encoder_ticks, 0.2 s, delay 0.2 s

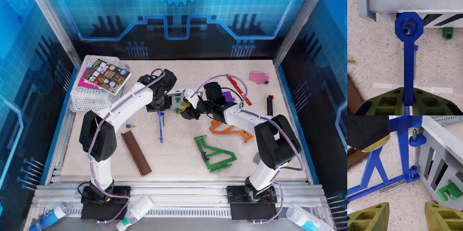R joints 26 98 57 2 -37 -25, 350 -19 146, 28 82 -50, 94 -34 -2, 33. L joints -36 109 97 -66 -10 -40, 345 85 157, 26 2 -97, 9 -100 0, 6. Camera -151 12 970, 49 1 -87, 0 -100 -1
2348,3165,2696,2069,1626,1760,33,1644,3287,3149,1299,1938,1592,6

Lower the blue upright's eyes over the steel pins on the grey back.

2348,3165,2696,2069,1626,1760,34,1644,3285,3137,1309,1936,1590,0
